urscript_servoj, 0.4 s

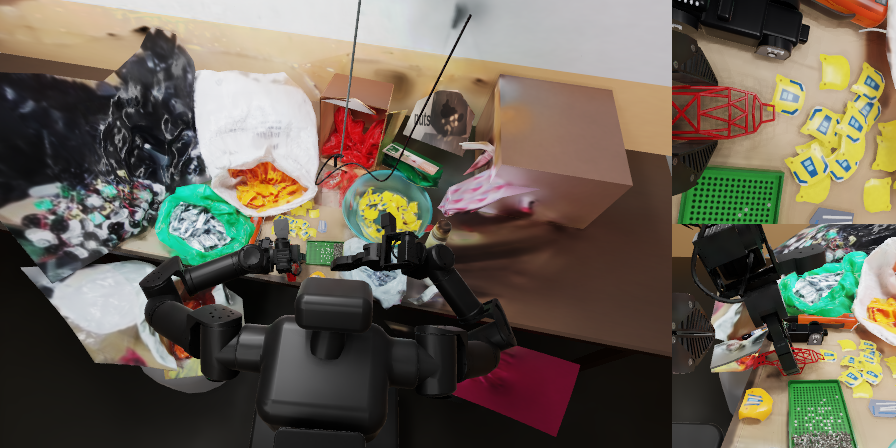R joints -21 -43 24 -123 -159 40 -63, 318 3 197, 0 81 -59, 0 -59 -81, 0. L joints -44 56 -65 -122 128 16 82, 401 164 16, 27 5 -96, 18 -98 0, 52. Camera -183 -14 1336, 50 2 -87, 8 -100 2
servoj([-0.3622, -0.7545, 0.4220, -2.1413, -2.7731, 0.7021, -1.0918]) # right
rq_move(255) # right
servoj([-0.7630, 0.9753, -1.1417, -2.1214, 2.2325, 0.2865, 1.4313]) # left
rq_move(131) # left

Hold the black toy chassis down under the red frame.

servoj([-0.3701, -0.7200, 0.4494, -2.1266, -2.7348, 0.6959, -1.0895]) # right
servoj([-0.7723, 0.9800, -1.1325, -2.1376, 2.2540, 0.2865, 1.4512]) # left
rq_move(152) # left
